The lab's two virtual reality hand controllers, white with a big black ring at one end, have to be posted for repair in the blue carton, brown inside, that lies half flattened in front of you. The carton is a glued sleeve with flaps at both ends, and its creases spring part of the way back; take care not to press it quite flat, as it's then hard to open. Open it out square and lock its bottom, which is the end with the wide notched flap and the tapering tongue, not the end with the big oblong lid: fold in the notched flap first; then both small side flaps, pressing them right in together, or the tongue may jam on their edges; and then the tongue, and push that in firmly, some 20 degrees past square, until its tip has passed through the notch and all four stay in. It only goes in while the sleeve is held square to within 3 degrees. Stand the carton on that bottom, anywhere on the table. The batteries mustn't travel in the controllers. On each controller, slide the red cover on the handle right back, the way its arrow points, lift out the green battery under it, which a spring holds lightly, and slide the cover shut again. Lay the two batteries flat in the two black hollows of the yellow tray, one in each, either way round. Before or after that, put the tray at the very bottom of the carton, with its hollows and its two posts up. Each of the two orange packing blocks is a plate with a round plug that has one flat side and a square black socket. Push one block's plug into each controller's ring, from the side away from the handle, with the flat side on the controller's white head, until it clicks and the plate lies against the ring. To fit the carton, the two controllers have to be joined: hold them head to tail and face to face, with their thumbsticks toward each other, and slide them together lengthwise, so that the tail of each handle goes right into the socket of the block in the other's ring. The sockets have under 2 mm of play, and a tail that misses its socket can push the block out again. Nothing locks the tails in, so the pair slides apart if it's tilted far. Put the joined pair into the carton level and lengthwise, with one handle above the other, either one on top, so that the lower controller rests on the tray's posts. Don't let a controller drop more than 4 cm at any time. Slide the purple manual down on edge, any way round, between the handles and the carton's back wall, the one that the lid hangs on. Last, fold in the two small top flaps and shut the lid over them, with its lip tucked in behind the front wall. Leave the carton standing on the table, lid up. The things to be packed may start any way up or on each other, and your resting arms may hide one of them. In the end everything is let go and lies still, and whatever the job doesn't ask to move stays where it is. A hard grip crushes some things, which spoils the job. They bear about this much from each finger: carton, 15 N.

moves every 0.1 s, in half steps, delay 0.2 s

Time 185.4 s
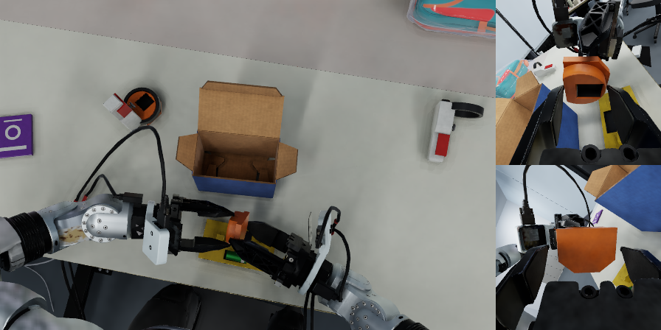C576 R498697273413496549521587545074e562673222 L494699275599514492486551415041e415672260

R556476485510494506500 L505474496504504505490
R554456508521490509500 L507448496509506510490
R549450528531492506500 L514458492518512520490
R545454535536496503500 L522482488521516525490
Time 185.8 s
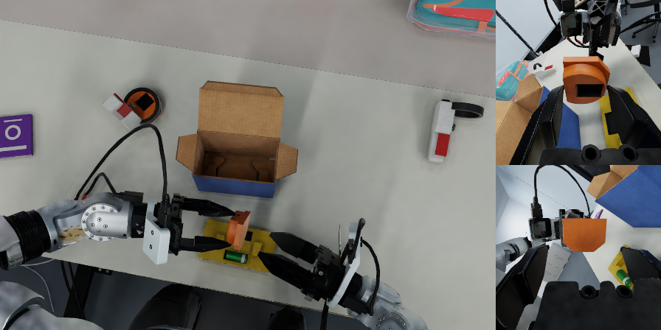C576 R507695269412493547519585549074e564669219 L494696275598516491484552416041e415670260

R541464536539500500500e494520508 L522504488525516530490
R537470537543504497500e491528507 L518512489528516534490
R546472533543508490500 L518518489530516533490
R554470529542512486500 L520520490530516533490
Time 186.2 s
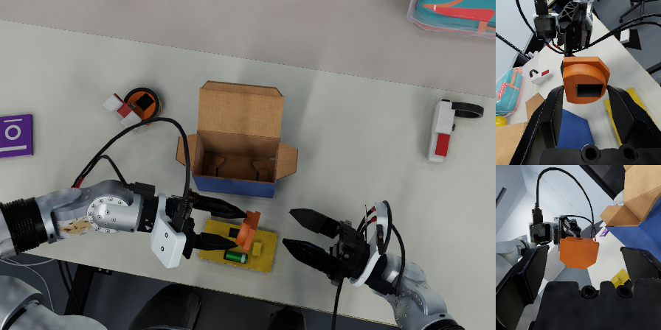C576 R514688274411481542515573566074e564668221 L498691273594532485468559426041e416664263

R562466508520512490500 L516522491527516532490
R568458492498510494500 L513522494525514530490
R558462486487508499500 L510520497521510523490
R546462477476504504500e508462461 L512520497523510525490
